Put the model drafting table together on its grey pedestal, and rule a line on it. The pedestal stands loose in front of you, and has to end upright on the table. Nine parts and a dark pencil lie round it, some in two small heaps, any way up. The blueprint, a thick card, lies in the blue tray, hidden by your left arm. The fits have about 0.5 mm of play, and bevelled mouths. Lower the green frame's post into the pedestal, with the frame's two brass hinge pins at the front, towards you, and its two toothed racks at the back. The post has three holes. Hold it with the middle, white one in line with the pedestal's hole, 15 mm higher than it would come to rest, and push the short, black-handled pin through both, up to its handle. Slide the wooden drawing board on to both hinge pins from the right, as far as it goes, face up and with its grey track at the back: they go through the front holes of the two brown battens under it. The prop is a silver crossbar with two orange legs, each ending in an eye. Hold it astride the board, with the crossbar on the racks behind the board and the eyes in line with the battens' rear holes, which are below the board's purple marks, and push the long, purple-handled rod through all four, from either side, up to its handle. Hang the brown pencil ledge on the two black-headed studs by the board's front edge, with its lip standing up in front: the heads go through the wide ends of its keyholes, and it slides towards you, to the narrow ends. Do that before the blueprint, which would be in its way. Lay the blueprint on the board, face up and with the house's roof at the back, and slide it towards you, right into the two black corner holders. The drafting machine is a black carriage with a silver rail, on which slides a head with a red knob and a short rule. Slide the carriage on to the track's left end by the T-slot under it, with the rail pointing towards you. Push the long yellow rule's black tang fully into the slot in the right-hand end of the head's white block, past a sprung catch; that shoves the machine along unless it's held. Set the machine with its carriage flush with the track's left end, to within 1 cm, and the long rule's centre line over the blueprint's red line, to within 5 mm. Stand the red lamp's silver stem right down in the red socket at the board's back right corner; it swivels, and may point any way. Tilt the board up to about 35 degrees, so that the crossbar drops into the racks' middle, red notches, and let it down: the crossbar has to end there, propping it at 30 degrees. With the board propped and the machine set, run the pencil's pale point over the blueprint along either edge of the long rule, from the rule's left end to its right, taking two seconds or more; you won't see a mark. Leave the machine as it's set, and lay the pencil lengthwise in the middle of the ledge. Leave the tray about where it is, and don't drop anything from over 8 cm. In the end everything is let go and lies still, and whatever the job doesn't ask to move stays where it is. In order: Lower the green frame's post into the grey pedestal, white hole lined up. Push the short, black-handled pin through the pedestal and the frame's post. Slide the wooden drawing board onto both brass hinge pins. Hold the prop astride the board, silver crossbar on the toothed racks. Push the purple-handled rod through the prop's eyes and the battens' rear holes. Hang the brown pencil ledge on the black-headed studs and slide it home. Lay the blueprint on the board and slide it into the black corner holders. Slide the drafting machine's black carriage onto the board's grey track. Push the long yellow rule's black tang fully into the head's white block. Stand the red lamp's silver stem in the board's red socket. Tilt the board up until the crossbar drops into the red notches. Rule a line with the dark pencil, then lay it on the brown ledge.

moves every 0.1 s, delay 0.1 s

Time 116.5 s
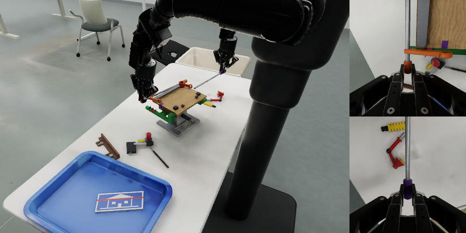C537 R560638524496600506572507430016e594524538 L468634451485598509429483568016e500529405

L500510497502500498490
L500510497502500497490
L500509497502500498490
L500510498
L500510498
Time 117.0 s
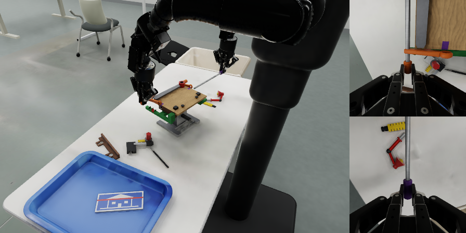C537 R560638524496600506572507430016e594524538 L469636450487599511429483568016e499531404

L500511498
L500509499
L501508500
L502507501
L503506501500500499490
